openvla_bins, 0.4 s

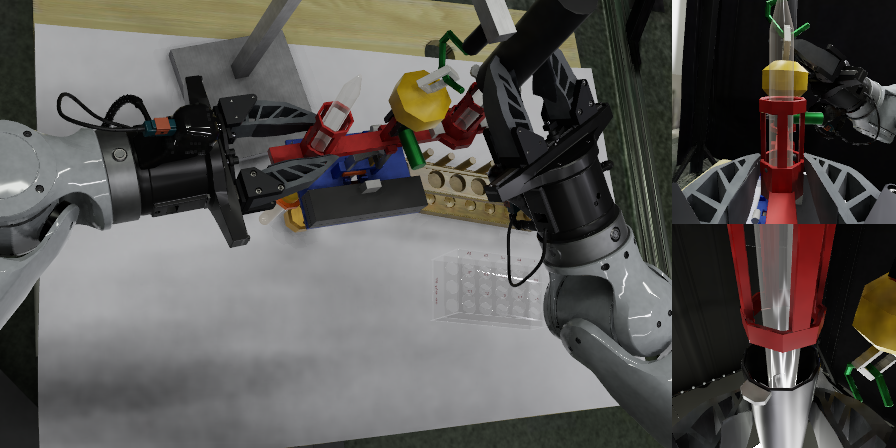R 150 -137 666, -41 -85 -32, -73 52 -44, 36. L -17 -70 709, 91 -18 37, 30 91 -28, 29. Camera 924, 37 -24 -90

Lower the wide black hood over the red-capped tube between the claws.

127 130 132 127 131 132 0 128 128 128 128 128 128 0
